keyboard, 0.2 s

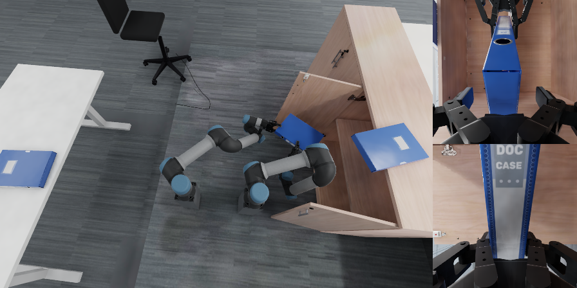R 628 1419 650, 39 0 92, 0 100 0, 36. L 511 1419 786, 94 0 -33, 0 100 0, 85. Camera 1855, 0 91 42, 100 0 0

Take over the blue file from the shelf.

R> x36 L> d2
